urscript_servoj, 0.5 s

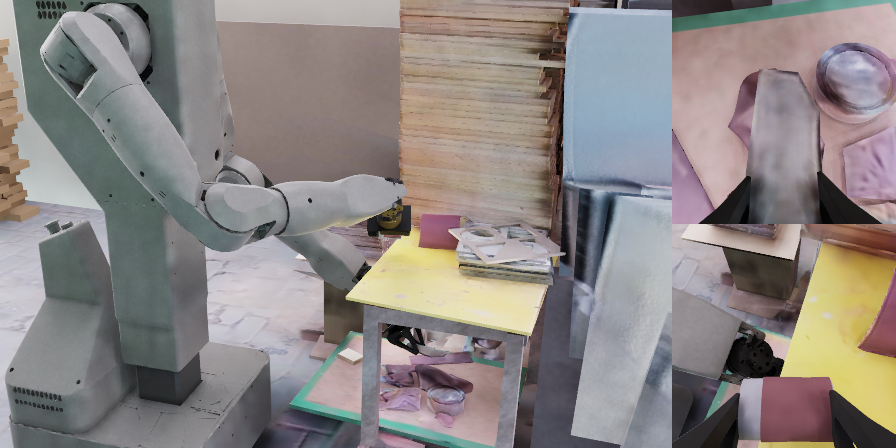R joints -47 -15 75 77 -18 -23 47, 502 238 638, -15 73 -67, 98 22 2, 52. L joints 5 14 -11 -51 8 7 12, 577 274 311, 71 -18 -68, -24 -97 0, 38. Torso joints -480. Base. Camera 903 -1496 1307, -28 90 -34, 96 30 0
servoj([-0.8196, -0.2588, 1.3036, 1.3488, -0.3133, -0.3992, 0.8273]) # right
rq_move(107) # right
servoj([0.0840, 0.2391, -0.1885, -0.8938, 0.1369, 0.1153, 0.2054]) # left
rq_move(148) # left
set_torso([-0.480])
set_base([0.000, 0.000, 0.0000])

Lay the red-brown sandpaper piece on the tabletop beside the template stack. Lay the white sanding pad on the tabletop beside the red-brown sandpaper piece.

servoj([-0.8076, -0.2903, 1.2787, 1.3659, -0.3335, -0.3987, 0.8074]) # right
rq_move(144) # right
servoj([0.0380, 0.2490, -0.1831, -0.9803, 0.1439, 0.1326, 0.2030]) # left
rq_move(179) # left
set_base([0.000, 0.000, -0.0001])
